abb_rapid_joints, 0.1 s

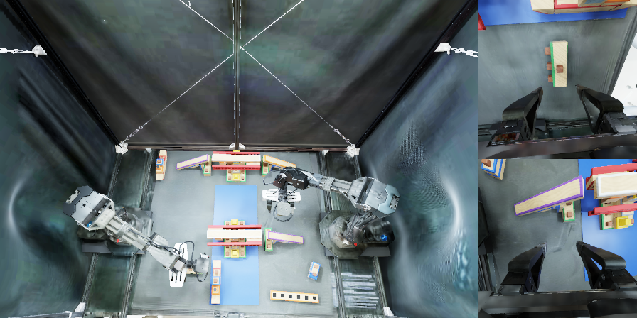R joints -31 1 29 25 72 -126, 75 -177 110, -42 5 -91, 7 100 2, 53. L joints -29 0 35 0 54 -30, -148 213 65, -1 0 -100, -100 1 1, 64. Camera -248 -11 1233, 45 0 -89, 1 -100 1
T_ROB_R: MoveAbsJ [-31.0,0.7,28.7,24.7,72.1,-126.4], vmax, fine, tool0;
T_ROB_R: g_MoveTo 53.3;
T_ROB_L: MoveAbsJ [-29.5,0.0,35.3,-0.2,54.2,-29.8], vmax, fine, tool0;
T_ROB_L: g_MoveTo 63.8;

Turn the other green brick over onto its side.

T_ROB_R: MoveAbsJ [-31.4,0.6,29.0,24.4,72.1,-126.1], vmax, fine, tool0;
T_ROB_R: g_MoveTo 53.6;
T_ROB_L: MoveAbsJ [-29.4,0.5,35.5,0.1,53.8,-29.9], vmax, fine, tool0;
T_ROB_L: g_MoveTo 64.6;
